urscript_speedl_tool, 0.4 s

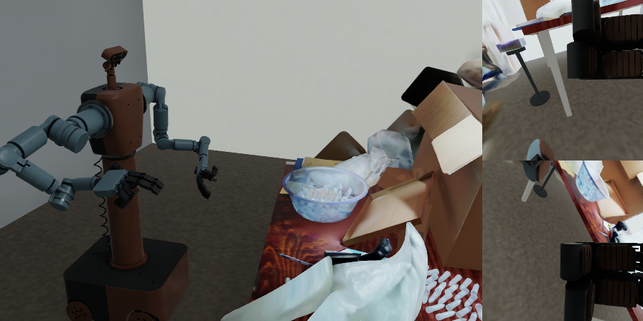R -351 682 1521, 48 81 33, -64 6 77, 144, tips -79 -43 124, -125 -203 93, -100 -216 88, -14 -82 61, 6 -92 52. L -142 1003 2389, 87 47 13, 9 11 -99, 147, tips -81 47 121, -118 211 87, -92 222 82, -12 83 61, 8 92 53. Base. Camera 873, 0 34 94, 100 0 0

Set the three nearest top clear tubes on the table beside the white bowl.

speedl(in_tool([0.000, 0.000, 0.000, 0.00, 0.00, 0.00]), a=5) # right
rq_move(2) # right
set_thumb([0.000, 0.000, 0.000]) # right
set_index([0.000, 0.000, 0.000]) # right
set_middle([0.000, 0.000, 0.000]) # right
set_ring([0.000, 0.000, 0.000]) # right
set_little([0.000, 0.000, 0.000]) # right
speedl(in_tool([0.000, 0.000, 0.000, 0.00, 0.00, 0.00]), a=5) # left
rq_move(2) # left
set_thumb([0.000, 0.000, 0.000]) # left
set_index([0.000, 0.000, 0.000]) # left
set_middle([0.000, 0.000, 0.000]) # left
set_ring([0.000, 0.000, 0.000]) # left
set_little([0.000, 0.000, 0.000]) # left
set_base([0.049, 0.006, 0.044])
